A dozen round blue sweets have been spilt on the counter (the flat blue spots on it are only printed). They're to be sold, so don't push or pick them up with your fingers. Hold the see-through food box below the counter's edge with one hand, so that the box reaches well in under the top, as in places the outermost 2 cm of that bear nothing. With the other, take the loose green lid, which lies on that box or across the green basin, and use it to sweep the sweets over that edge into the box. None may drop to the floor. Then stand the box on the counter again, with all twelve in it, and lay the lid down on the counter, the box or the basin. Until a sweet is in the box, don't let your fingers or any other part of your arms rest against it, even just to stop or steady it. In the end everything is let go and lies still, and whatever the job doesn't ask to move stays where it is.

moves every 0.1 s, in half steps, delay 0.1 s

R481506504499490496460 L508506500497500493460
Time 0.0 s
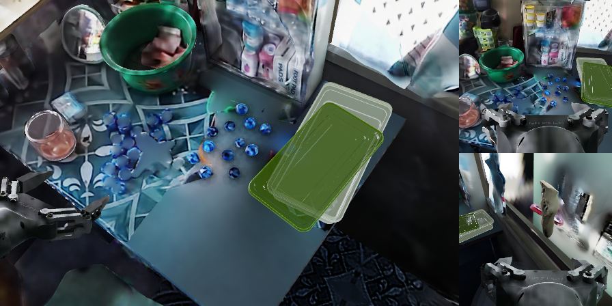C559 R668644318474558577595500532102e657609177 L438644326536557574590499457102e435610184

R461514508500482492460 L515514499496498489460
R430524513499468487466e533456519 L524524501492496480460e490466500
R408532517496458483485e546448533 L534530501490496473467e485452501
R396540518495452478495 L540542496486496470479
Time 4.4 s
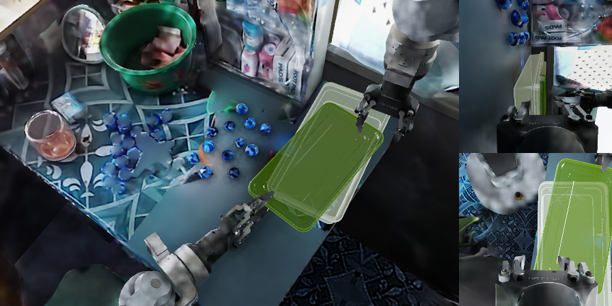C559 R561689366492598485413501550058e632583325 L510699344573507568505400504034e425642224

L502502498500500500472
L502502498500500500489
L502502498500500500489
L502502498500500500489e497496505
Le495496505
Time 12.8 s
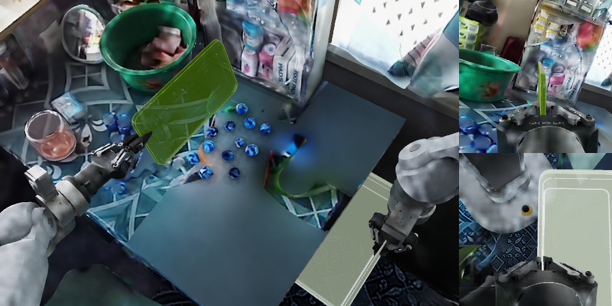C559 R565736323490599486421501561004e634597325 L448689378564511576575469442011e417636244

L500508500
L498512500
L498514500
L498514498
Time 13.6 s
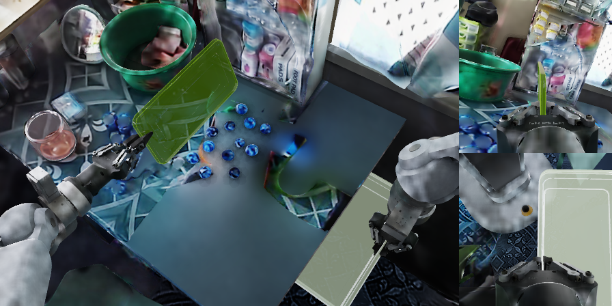C559 R565736323490599486421501561004e634597325 L448691379564509576575469441011e418638245

hold
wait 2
L506498491
L512494482
L526496473
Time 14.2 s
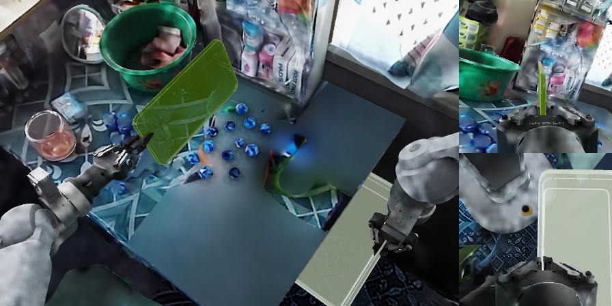C559 R565736323490599486421501561004e634597325 L449691378564510576575469441011e418637244

L535496471
L542496468
L544496469
L544496469
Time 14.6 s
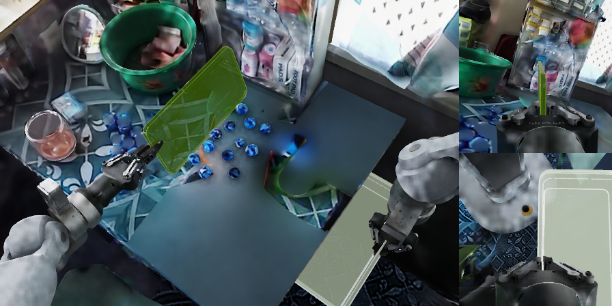C559 R565736323490599486421501561004e634597325 L455691372563510577575469442011e416634238

L544496469
L544496469e503496470
L544496467e505498470
L544494469
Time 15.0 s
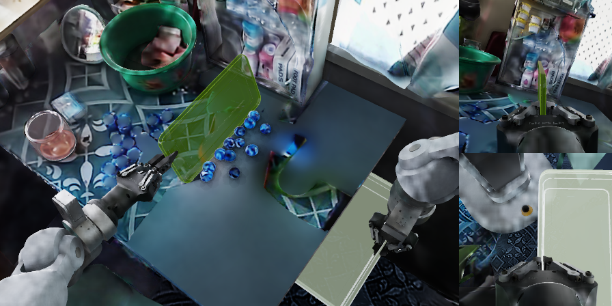C559 R565736323490599486421501561004e634597325 L463691366564510576575470441011e416631233

L544494469
L544496469
L544496469
L542494468
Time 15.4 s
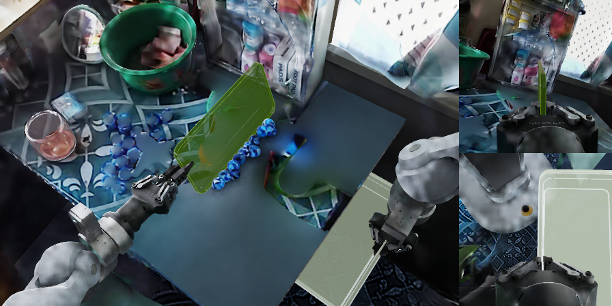C559 R565736323490599486421501561004e634597325 L471691360564510576575469442011e416630228

L542494468
L542494468
L544496469
L544496469e512506474
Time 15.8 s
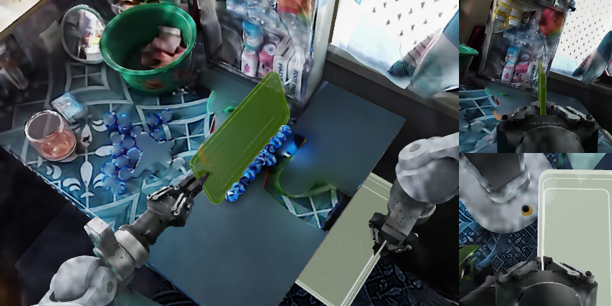C559 R565736323490599486421501561004e634597325 L479691353564510576575470441011e417628223

L542494468e512506472
L541494470
L541494470
L542494468
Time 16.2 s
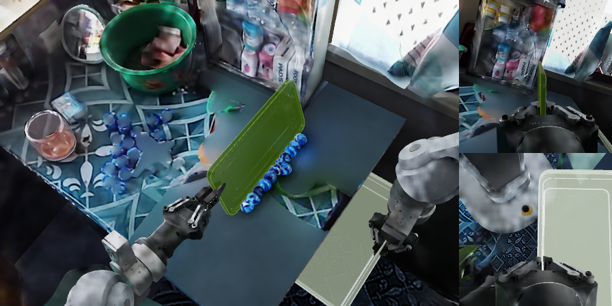C559 R565736323490599486421501561004e634597325 L487690347564510576575470441011e419628218

L542496468
L542496468
L542496468
L537494471
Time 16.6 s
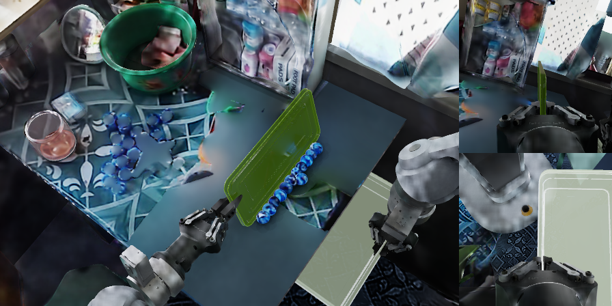C559 R565736323490599486421501561004e634597325 L495691341564510576575470441011e420628214

L534494477
L519494488e511508486
L507496495e508506492
hold
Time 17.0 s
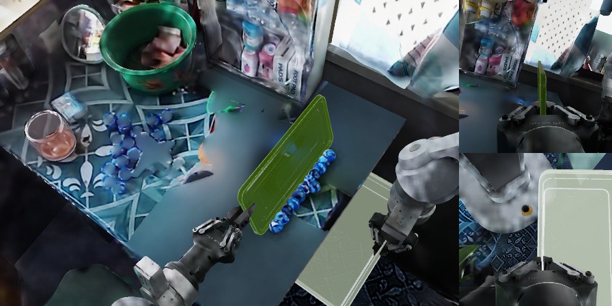C559 R565736323490599486421501561004e634597325 L501690337564510576575469441011e422628211

hold
hold
L515498489
L529498478
L540498468
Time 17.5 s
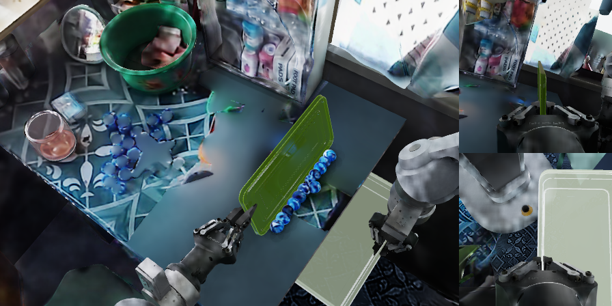C559 R565736323490599486421501561004e634597325 L502690335564510576575470441011e422629210

L542496468
L544496469
L544496467
L542496466
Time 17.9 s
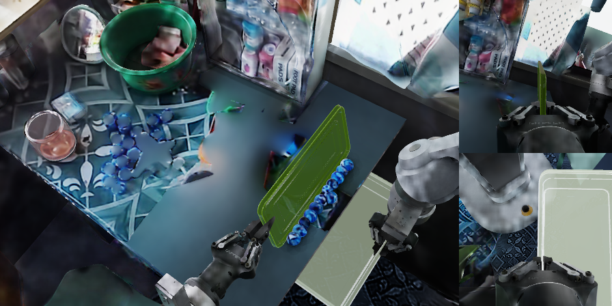C559 R565736323490599486421501561004e634597325 L510690329564510576575470441011e425629206

L542496466e525510471
L542496468e527512469
L542498468
L539498470
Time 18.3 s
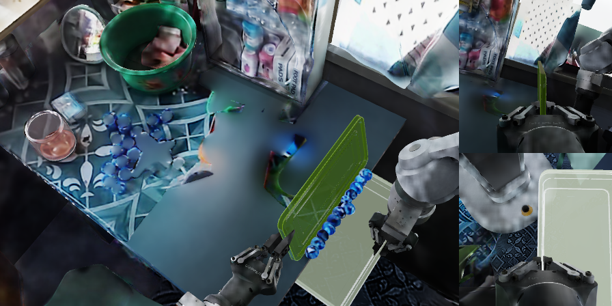C559 R565736323490599486421501561004e634597325 L519690322564510576575470441011e429630201

L539498472
L522478484
L507460495
L500452502
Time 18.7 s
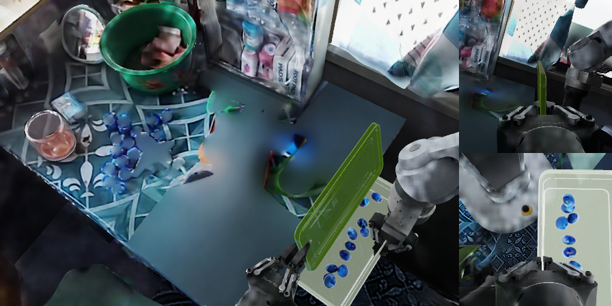C559 R565736323490599486421501561004e634597325 L525688318564510576575469441011e432630198

L500454502
L502472500e500488492
L502488500e506500491
hold
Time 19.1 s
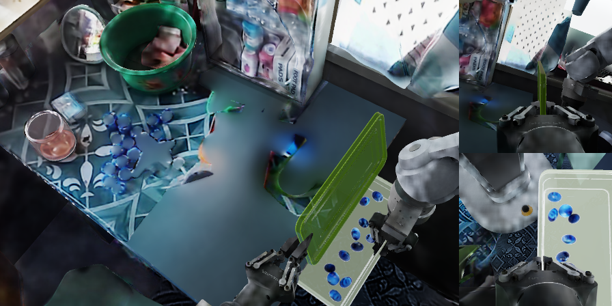C559 R565736323490599486421501561004e634597325 L525681318564510576575469441011e430626197

hold
hold
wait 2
R516502485 L480494508497500495490
R531502470 L460490514495500493490
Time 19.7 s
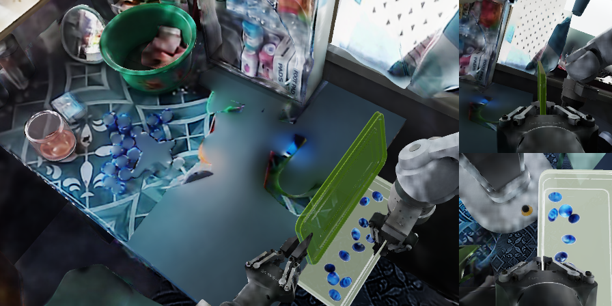C559 R565736323490599486421501561004e635597324 L524681318564510576575468441011e430625197

R552502450 L431482526493502492490
R560502440e536474485 L409478533488502487490
R558494441e530466486 L394476544487500485490
R552486450 L388478545485498484490e481464512
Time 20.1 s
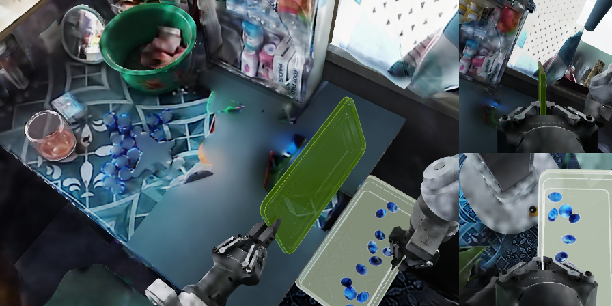C559 R574736314490599486421501561004e641594322 L509676324565508575570456444011e423618201

R530458474 L386482553486492481490e492488507
R515434487 L385488559487488475490
R506404501 L390498564485484468490
R503386505 L390502574483478464490
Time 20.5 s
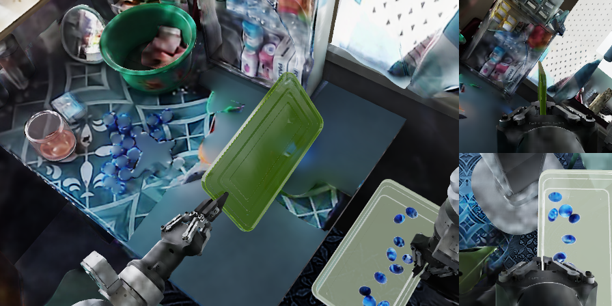C559 R581726309491598485421502561004e647585318 L486671335562504579563437454011e420615204

R498382510 L400506572486476462490
R498386510 L404510571486474460490
R482412517 L406510572485474458490e517556514
R465436527 L406510572484474460490
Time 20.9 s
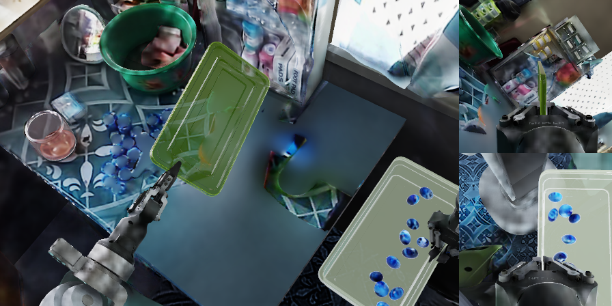C559 R580704311491598485421502562004e652570312 L466671350547497588546416473011e421623208

R438468542 L406506572484474460490
R417490560 L409508570485474458490
R403502567 L411508577486476460490
R397506569 L414510583486476460490
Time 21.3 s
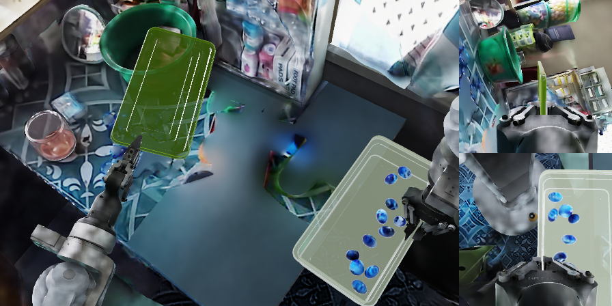C559 R567697319491598485421502561004e643568316 L446673366528496596520403490011e424633213

R394508573 L431510599488480471490e513558560
R394508571e423550540 L453518611492486480490
R404506565e433556532 L476516618497494487490
R409506558 L490524619
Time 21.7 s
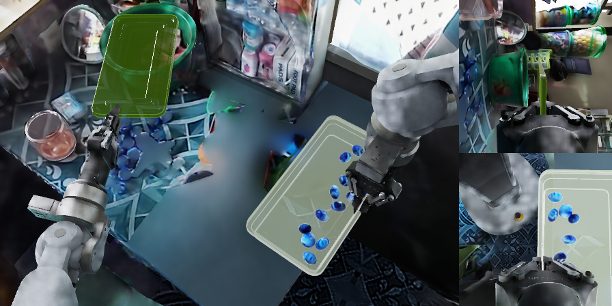C559 R547698333491599485421502561004e626574326 L434675387515499599501400499011e426645226

R435518543 L494524601
R457528529 L495524581
R483534513e494550507 L496534548e526532549
R495532503e507550504 L495538523e525526528
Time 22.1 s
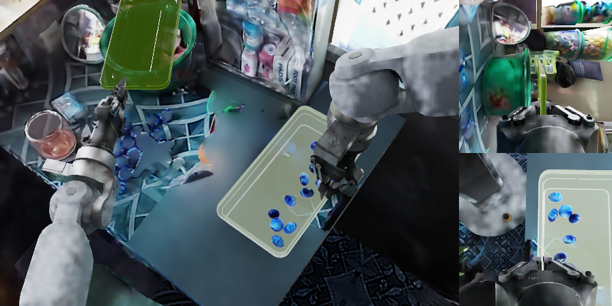C559 R535702341491599486421501561004e616582329 L434679406515499599500400499011e430652244

R497528495 L494536509
R500526500 L494526507
R502516502 L497514503
R502508498 L500506502
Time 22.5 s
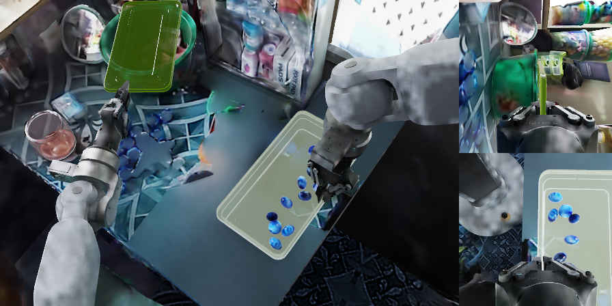C559 R534707341490599486421501561004e616588330 L434685408515499599500400499011e433656248

L500504502
L500504502
L500504500
L500504500
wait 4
R500500498500502500540 L500502500500498500535
R500500498500502500540 L500502500500498500535
R500500498500500500532 L502498498500500500528
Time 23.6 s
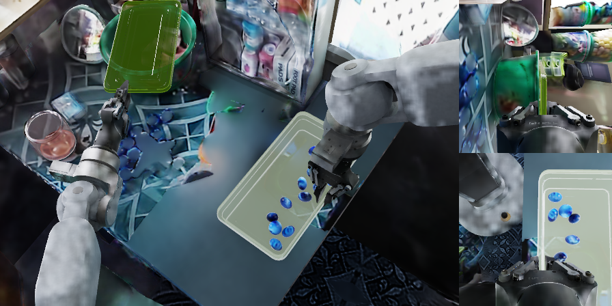C559 R534708341490599486421501562021e616589330 L434686408514500599500400500025e433656248

R500500500500500500513 L500496500500500500510
L498496500
L498496502
hold
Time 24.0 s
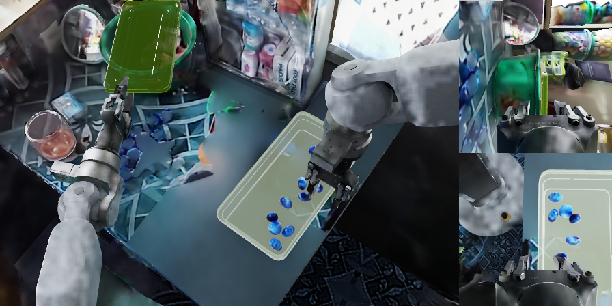C559 R534708341490599486421501562043e616588330 L434686408515500599500400500044e433656247

hold
R500480500 L495496478
R500462500 L493496457
R499436504 L492498433
R501422504e530470492 L493494419
R516430493e545478490 L494496433
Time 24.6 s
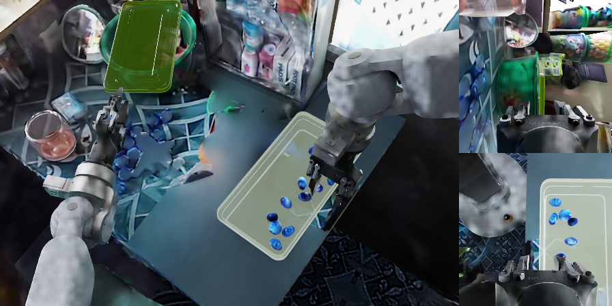C559 R535699340491598485421502561043e618584329 L432685398514500599499400500044e431653239

R529448480 L498494454
R556464459 L499494477e505500479
R572472444 L501498494e508506493
R575480441
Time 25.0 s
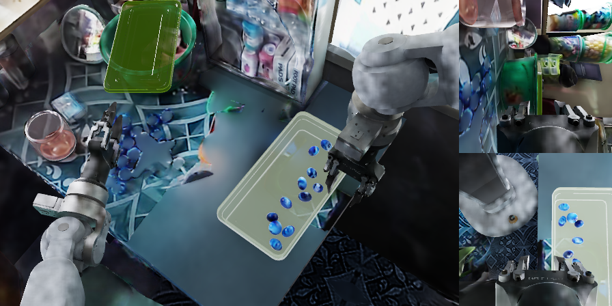C559 R543690335490599486421501562043e629580326 L431684390514500599500400500044e430650231

R569484446 L504502499
R549486462 L504502499
R534490475 L502504498
R515494489e523502489 L502504500
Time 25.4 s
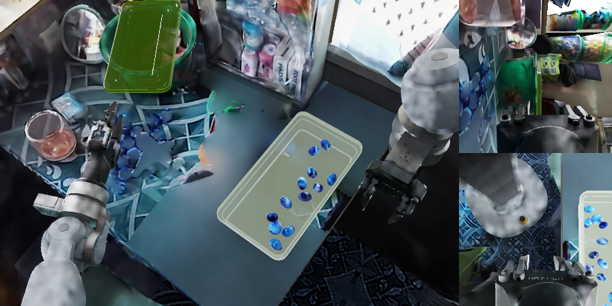C559 R555687325490598485421501562043e642576320 L431684390514500599500400500044e430651231

R506498499
hold
hold
hold
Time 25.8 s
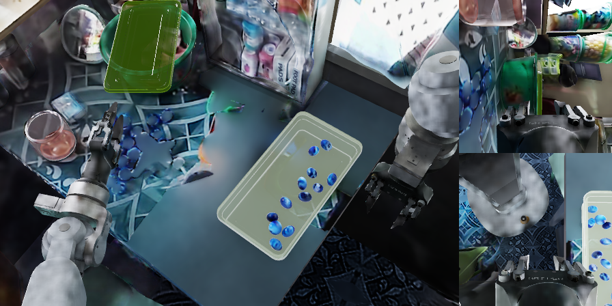C559 R556687324490599486421501561043e644577319 L431684390514500599500400500044e430651231

hold
hold
hold
hold
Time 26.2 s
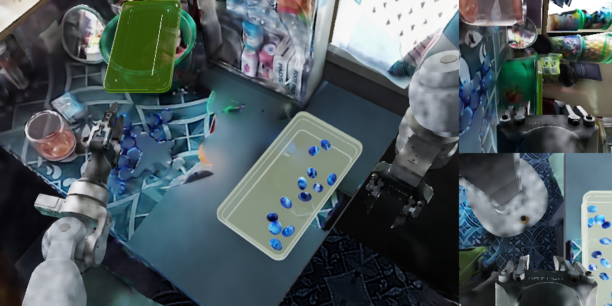C559 R556686324490599486421501562043e644577319 L431684390514500599500400500044e430651231

hold
hold
hold
hold
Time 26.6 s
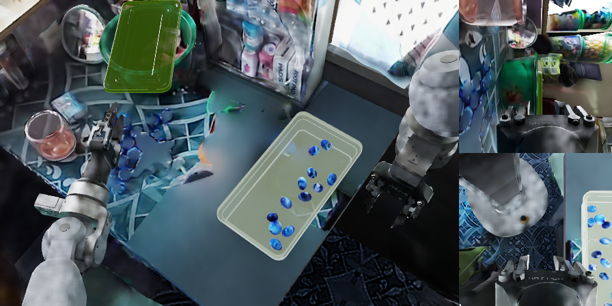C559 R556686324490599486421501562043e644577319 L431684390514500599500400500044e430651231

hold
hold
hold
hold
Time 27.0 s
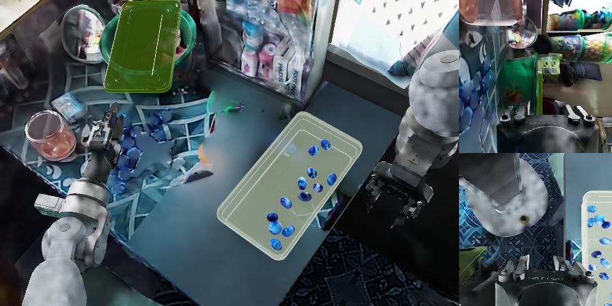C559 R556686324490599486421501562043e644577319 L431684390514500599500400500044e430651231

done
